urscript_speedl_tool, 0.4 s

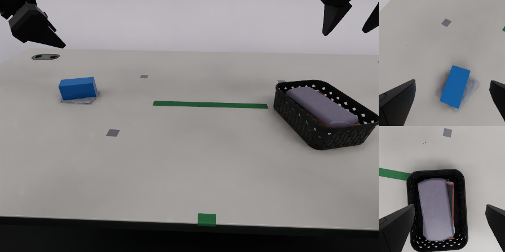R 296 103 454, -1 94 34, 99 -4 14, 80. L -296 142 528, 41 79 45, 56 17 -81, 80. Camera 302, 0 59 81, 100 -1 0

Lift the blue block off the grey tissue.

speedl(in_tool([-0.028, -0.025, 0.063, 0.05, -0.56, -0.06]), a=5) # right
rq_move(0) # right
speedl(in_tool([-0.033, 0.003, 0.076, -0.36, -0.33, 0.27]), a=5) # left
rq_move(0) # left
